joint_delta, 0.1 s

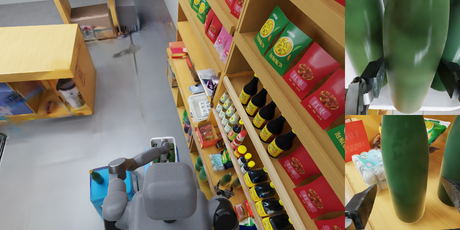R joints -104 71 27 88 25 31 23, 281 -419 99, 88 -37 -30, -38 -92 1, 87. L joints 12 -78 53 -59 67 -26 55, 556 34 42, 30 1 -95, -5 100 -1, 60. Camera -122 7 1573, 56 -3 -82, -3 -100 2

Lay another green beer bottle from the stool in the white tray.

R515502503494501493497501 L500493529518496517482481
